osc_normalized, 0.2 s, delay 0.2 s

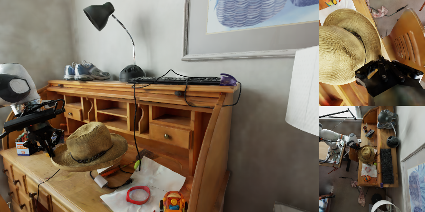R 422 17 158, 21 -15 -97, -90 35 -25, 6. Camera 238 -663 464, 77 61 -20, 62 -79 0

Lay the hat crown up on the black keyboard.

[-0.017, -0.034, 0.252, -0.015, -0.014, -0.012, 1.00]
